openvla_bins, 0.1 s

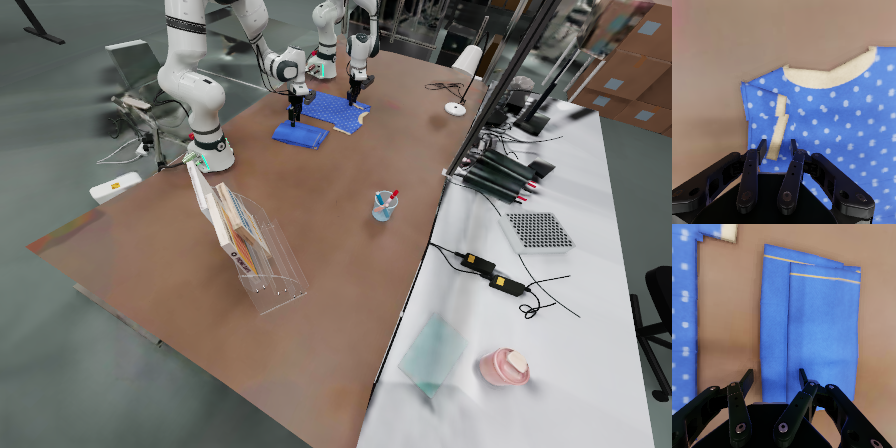R -222 -552 1423, -12 69 71, -24 67 -70, 75. L 102 -749 1602, -8 58 81, -54 66 -52, 40. Camera 869, 9 -58 -81

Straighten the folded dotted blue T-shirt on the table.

128 128 128 128 128 128 104 129 127 129 129 128 128 1
